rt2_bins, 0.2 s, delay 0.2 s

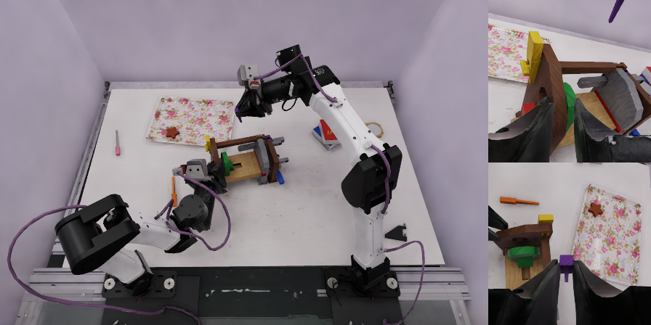R 394 32 282, -2 91 -40, 97 11 22, 11. L 293 98 168, 99 -11 10, -14 -94 31, 23. Camera -189 24 952, 53 -1 -85, 0 -100 0

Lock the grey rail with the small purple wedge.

0 128 128 128 128 128 128 255 128 128 128 128 128 128 191
